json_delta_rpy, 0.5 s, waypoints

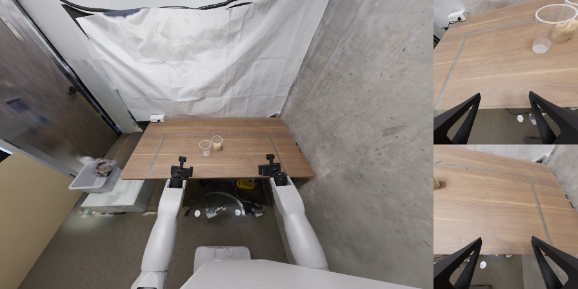R 598 -282 125, 79 -6 -61, 4 -99 14, 90. L 587 286 110, 77 9 -63, -1 -99 -16, 89. Base. Camera 158 61 846, 66 0 -75, 0 -100 1

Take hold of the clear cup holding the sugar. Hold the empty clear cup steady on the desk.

{"right": {"grip": 0.99}, "left": {"position": {"x": 0.0, "y": 0.1, "z": -0.1}, "rotation": {"roll": 0.0, "pitch": 0.1, "yaw": 0.0}}, "base": {"forward": 23.3, "left": 7.4, "turn_left": 0.0}}
